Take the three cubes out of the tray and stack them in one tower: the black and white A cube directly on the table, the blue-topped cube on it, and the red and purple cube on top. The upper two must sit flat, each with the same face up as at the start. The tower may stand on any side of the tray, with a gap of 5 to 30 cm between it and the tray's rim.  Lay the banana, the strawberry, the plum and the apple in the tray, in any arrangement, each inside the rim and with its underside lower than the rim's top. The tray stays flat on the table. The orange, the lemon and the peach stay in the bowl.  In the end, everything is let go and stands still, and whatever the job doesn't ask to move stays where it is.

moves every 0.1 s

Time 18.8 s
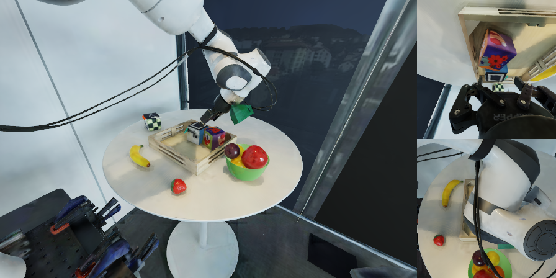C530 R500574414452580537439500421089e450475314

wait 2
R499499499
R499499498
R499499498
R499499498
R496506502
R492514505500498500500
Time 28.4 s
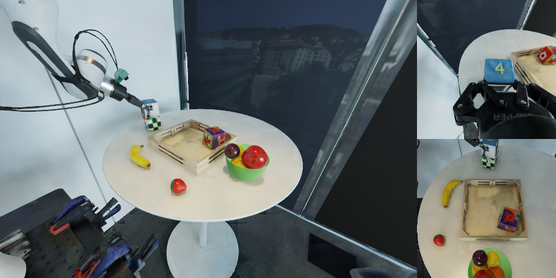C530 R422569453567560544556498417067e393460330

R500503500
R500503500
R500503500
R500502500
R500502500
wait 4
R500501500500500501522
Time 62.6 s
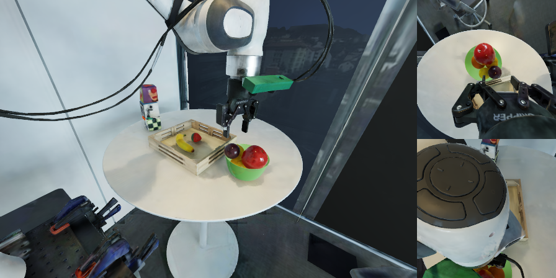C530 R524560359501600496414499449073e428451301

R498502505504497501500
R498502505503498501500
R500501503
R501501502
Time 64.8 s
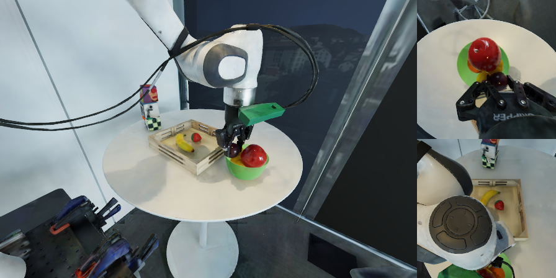C530 R524578360502600500415501447049e433455304

R499500501499499502460
R499500500499499502460
R493492503498499502460
R488483506498500503460
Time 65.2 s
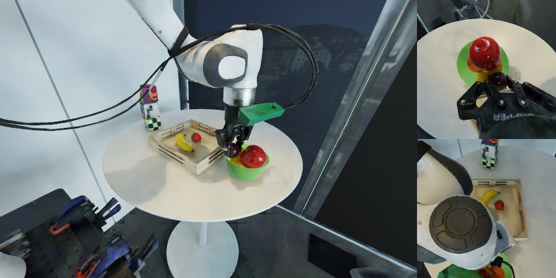C530 R523577360501600500415501447047e433455304

R475479520498499503490
R465477533498498502490
R455483549499495501490
R449490559499493499490
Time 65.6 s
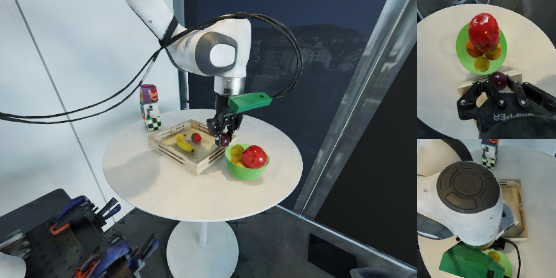C530 R514572371499600502418500442047e429453305

R450503555498492499490
R455513546497493499490
R471522528497496498490
R486528516497499497490
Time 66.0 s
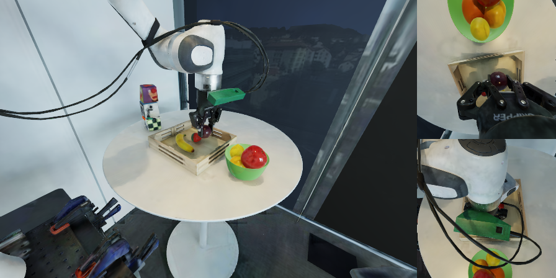C530 R499574386498600502424499436047e426454309

R499524506497500497490
R505517501497501497490
R507509500497501497490
R507504500498501497490
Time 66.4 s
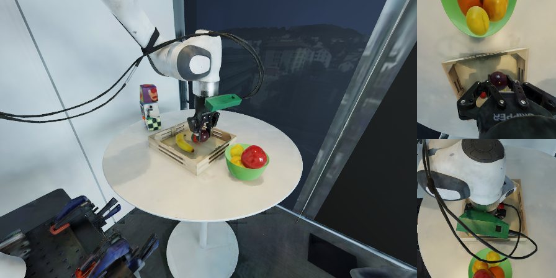C530 R498578387497600501424499435047e427455310

R508502501498501497490
R507502501498501497490
R507502501498501497490
R505502501498501498490
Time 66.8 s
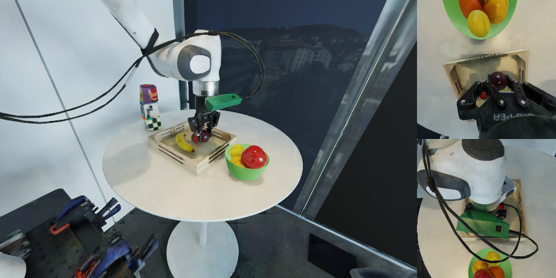C530 R499579386499600500424500436047e427455310

R504502502
R502502502
R501501502
hold
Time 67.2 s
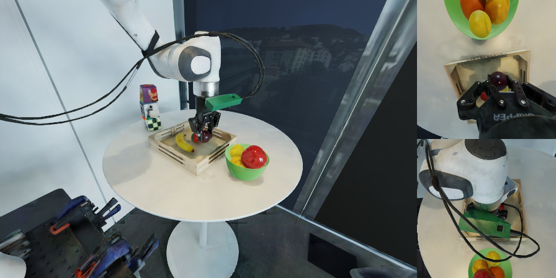C530 R500579387500600499423500436047e427456311

hold
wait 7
R500510500501500500490
R501521501
R502532502
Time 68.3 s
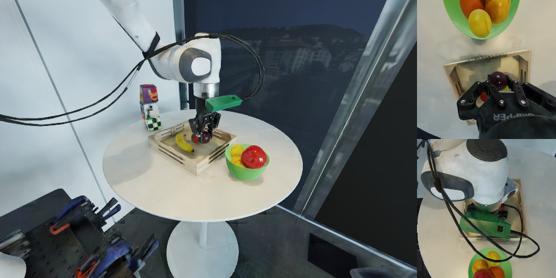C530 R500581387500600499423499436047e428457312

R503541503502500498490
R504539503
R503534502
R502526501
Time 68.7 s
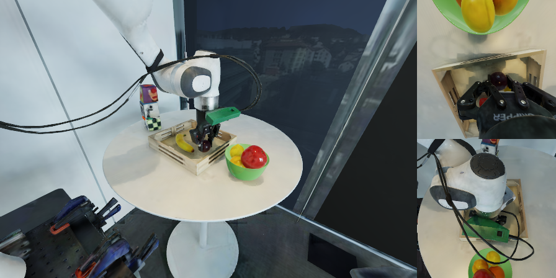C530 R500592387500600499423500436047e431461316

R502520501
R500509499501500499522
R499501498500500500522
R499499498500500500522
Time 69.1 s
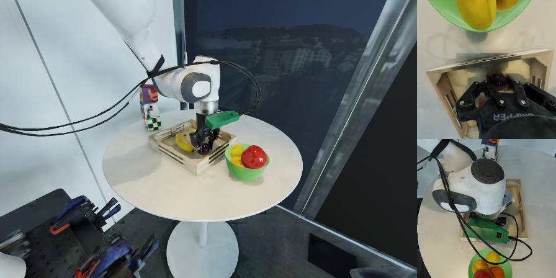C530 R500595387500600499423500436058e432462317

R499499498500500500515
R497488495500500501506
R496477493499501501500
R501456489
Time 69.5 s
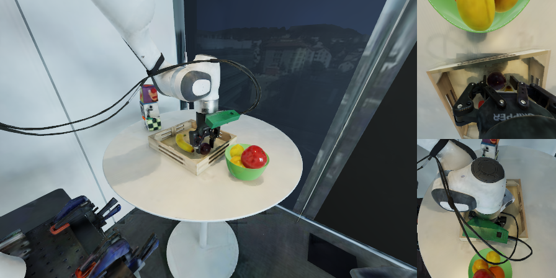C530 R500594387500600499423499436069e432461316

R507438486
R523427476500505500520
R535423466501509500520
R550436454502512500517
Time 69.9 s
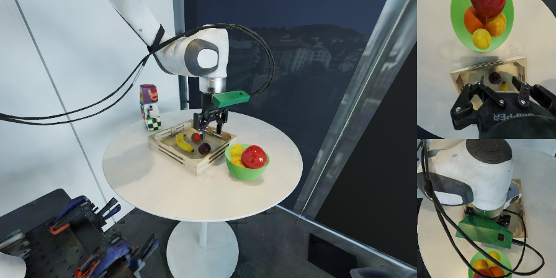C530 R507573381501600498420499440084e428455309

R558450447502513500509
R563468444502513501500
R564480445502512502500
R559490451503510502500
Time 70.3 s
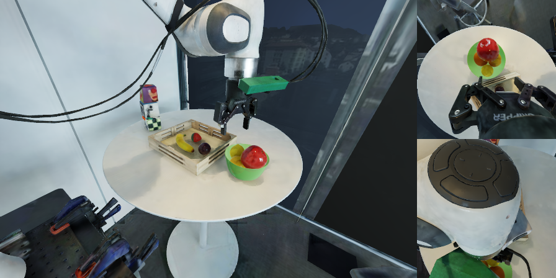C530 R526561362503600497412501453089e430453303

R555496459503508503500
R542506473503504503500
R532514484503501503500
R519514496504499503500
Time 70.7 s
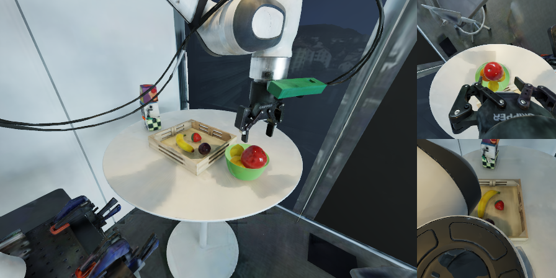C530 R539561350502600496408500460088e435455301

R510511503504498503500
R505506507504498502500
R503502507504498502500
R502501507504498502500
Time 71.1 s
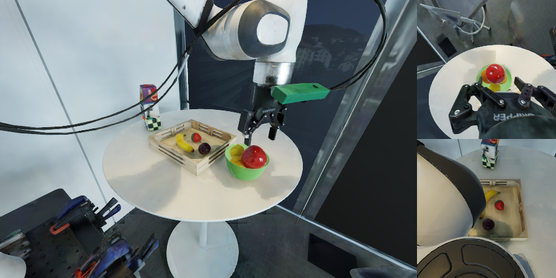C530 R540562350502600497408500460088e437457302

R501501506504498502500
R501502504503498502500
R501502502
R500502501
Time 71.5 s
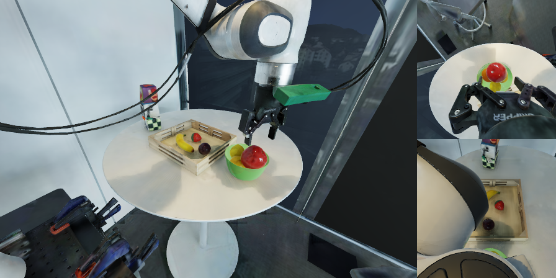C530 R541563351500600499409500458088e438458302

hold
hold
hold
hold
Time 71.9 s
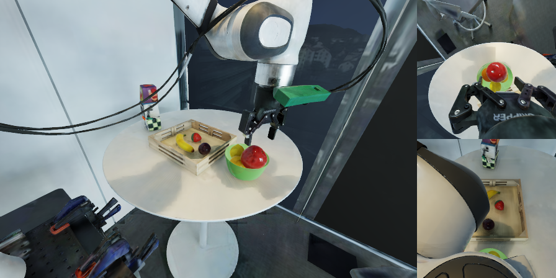C530 R541563351500600500409500458088e438458302

hold
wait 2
R501511500500493499500
R501522502500486498500
R503534502500487498500
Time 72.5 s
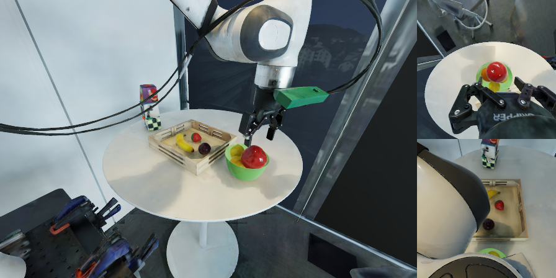C530 R540565352499600500412499452088e439459302

R504544502501491497500
R504543500501495497500
R503539499500497497500
R502530499
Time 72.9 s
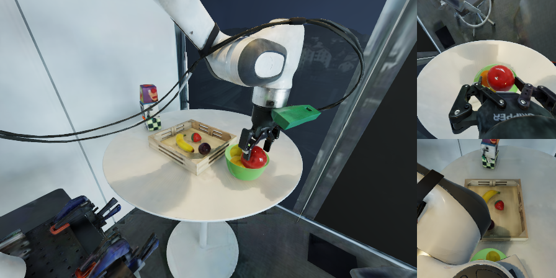C530 R541576352499600500415499447088e442462304

R502523500
R500512499500499498460
R497504498500499499460
R498500498500499499460
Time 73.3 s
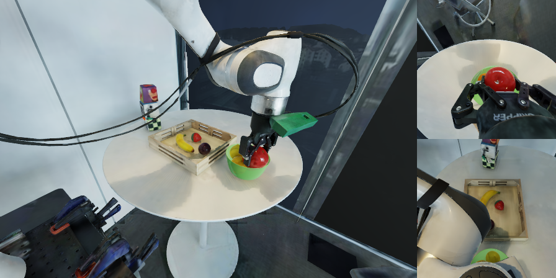C530 R541580352499600499415499447074e444464305

R498499498500499499460
R495490499500499500460
R492480499499499500460
R486465509499500500460
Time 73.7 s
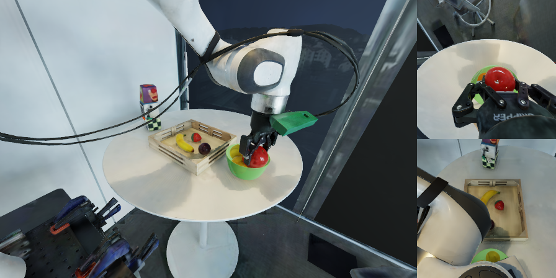C530 R540579352498600500415498447073e443463304

R482451518
R474449538499502499490
R467453553499504498490
R461468566499505497490
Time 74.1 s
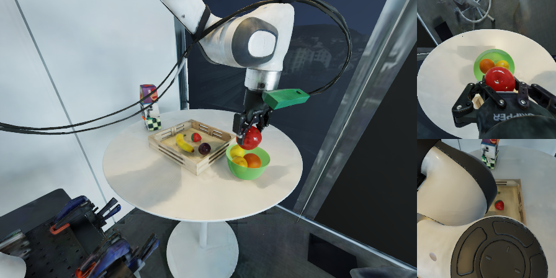C530 R534566364498600502415499447073e438459305

R459481571498506497490
R459494570497507497490
R462501568497508498490
R466511566496508497490
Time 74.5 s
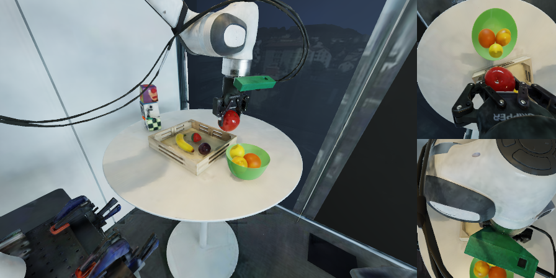C530 R521562384498600503413499451073e434459310

R469520565496508497490
R477531554496507497490
R483539545497506497490
R495540529497505496490
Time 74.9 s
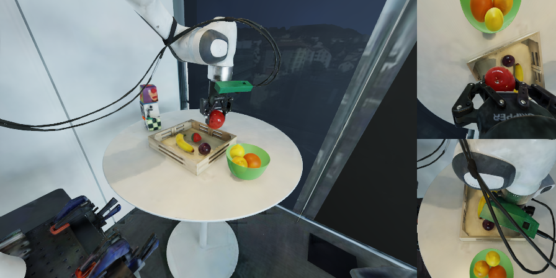C530 R509570403496600501410497456073e434465319

R504537518498504496490
R509524509498503495490
R510512505499502495490
R509503504499502495490
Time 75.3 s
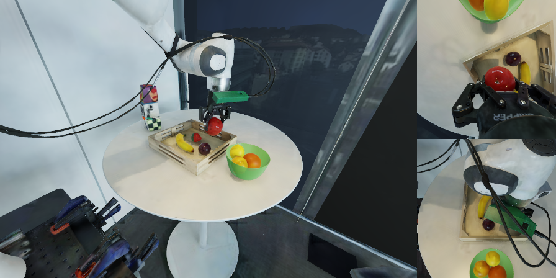C530 R509578406495600500410496457073e436469322

R508499503499501494490
R507499502499501495490
R506500501499501495490
R504501502499501496490
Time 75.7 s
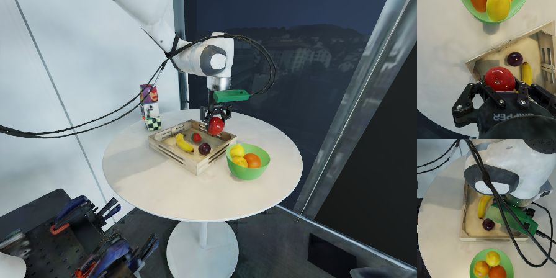C530 R510578406498600500410498457073e436469323

R502501502499501497490
hold
hold
R501501498
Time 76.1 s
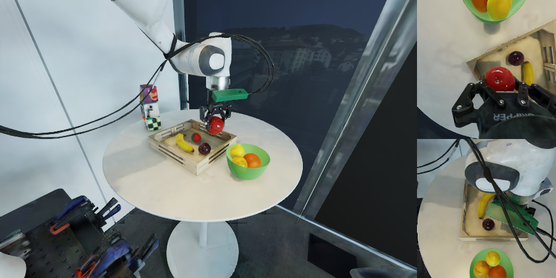C530 R510578407500600499409500458073e436469323

R501501498
R501500498
hold
hold
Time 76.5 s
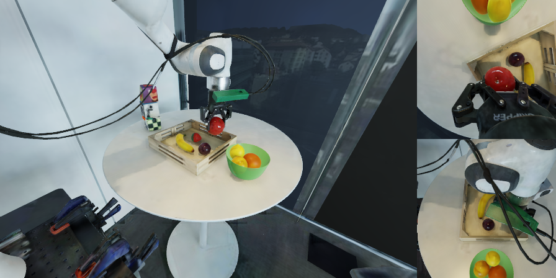C530 R511578407500600499409500458073e436470323

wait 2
R500510501
R501520502501500499490
R502531503
R502538502
R501536501
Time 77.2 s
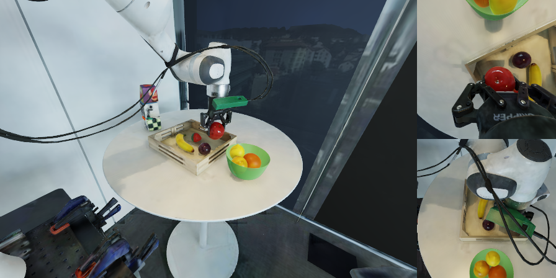C530 R511586407501600500409501458073e437472325

R501530500
R501523500
R501517500
R499508498500500500516
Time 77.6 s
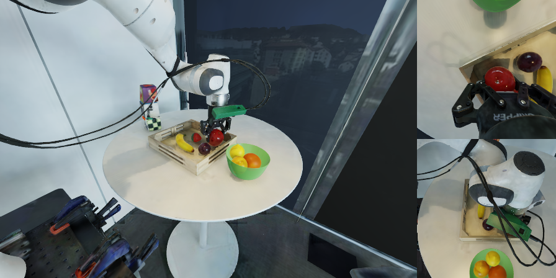C530 R511593408501600500409501458073e439476327

R498501496499500501516
R498501496499500501516
R498501496499500501510
R496490494
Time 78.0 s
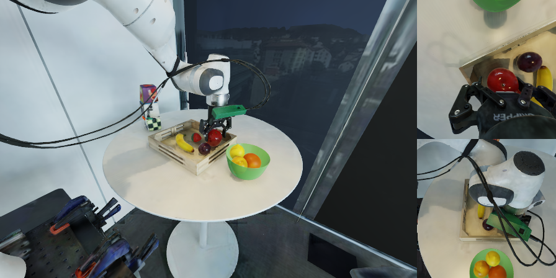C530 R511593408501600500409501458089e439476327

R494479493498500502500
R494458493498500502500
R494439493498500502500
R496425496
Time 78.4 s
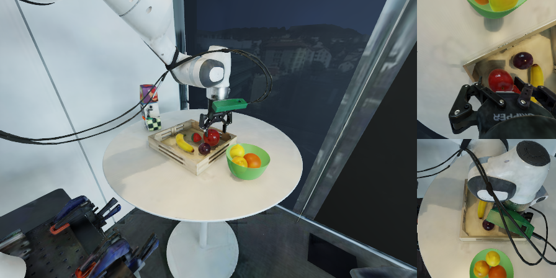C530 R511584407501600500409500458089e437472325

R498421498500500500500
R497433498
R496448496
R495470495
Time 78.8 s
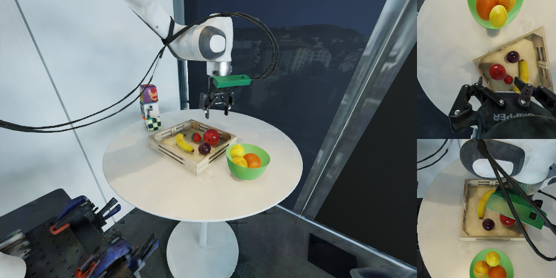C530 R512564408502600501409502458089e433465321

R496486496
R496495497
R497499497
R497499497
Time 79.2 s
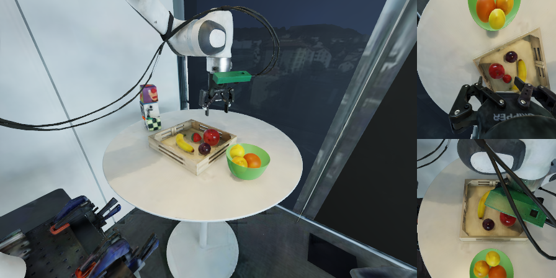C530 R511563407502600501409502458089e433464320

R497498498
R498498499
R499498500
R500498501
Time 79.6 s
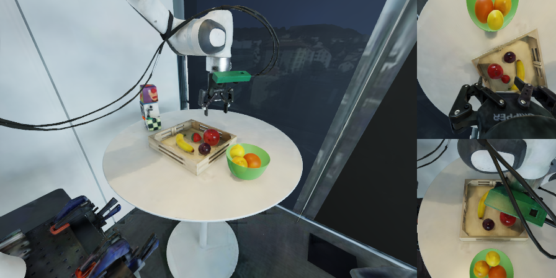C530 R511562407501600499409500458089e433464320

hold
hold
hold
hold
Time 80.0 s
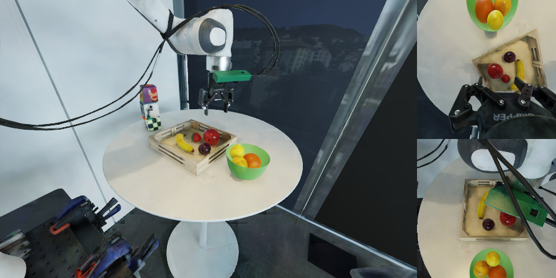C530 R511562407501600499409500458089e433464320

hold
hold
hold
hold
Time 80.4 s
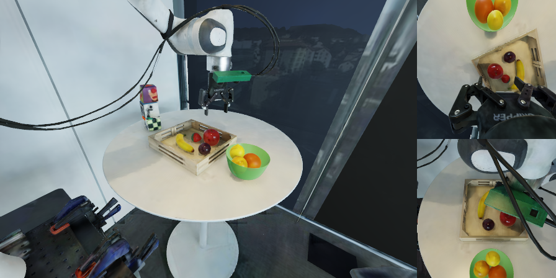C530 R511562407500600499409500458089e433464320

hold
hold
hold
hold
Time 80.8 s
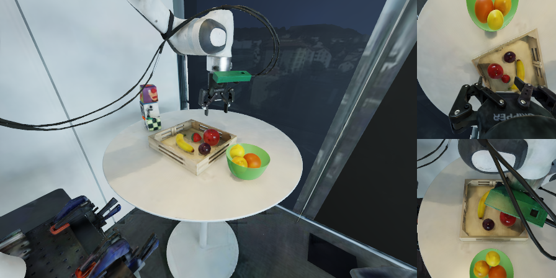C530 R511562407500600499409500458089e433465320

hold
hold
hold
hold
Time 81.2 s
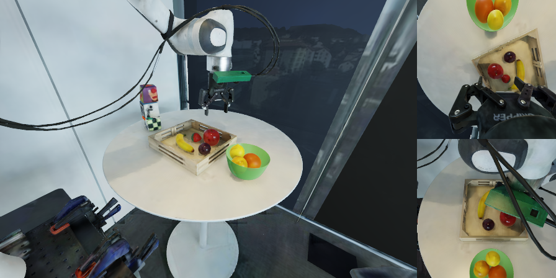C530 R511562407500600500409500458089e433465320

done
